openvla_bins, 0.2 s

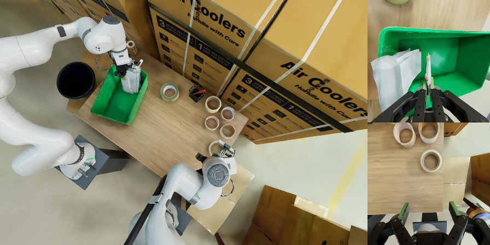R 126 195 934, 6 10 99, 82 56 -10, 85. L -338 -258 1101, -11 49 86, -31 81 -50, 4. Camera 1201, 0 -18 -98

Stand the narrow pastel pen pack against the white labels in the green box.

128 128 128 128 128 128 255 128 130 137 135 131 128 0
